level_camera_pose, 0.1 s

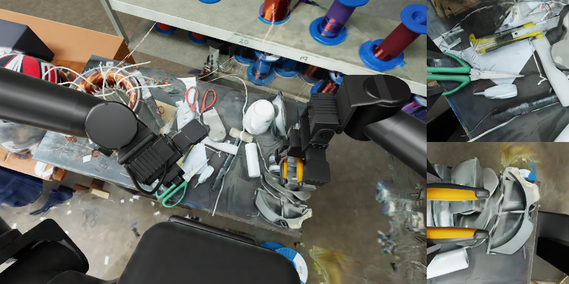R 228 619 156, -1 97 -24, -99 2 15, 68. L -112 615 120, 4 100 3, 69 0 -72, 33. Camera 751, 0 94 33, 100 0 0
R557655289499597476401502515068 L472654280504600503569500428033

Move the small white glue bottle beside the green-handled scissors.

R549656285500598479401503514027 L472654280504600504569500427033
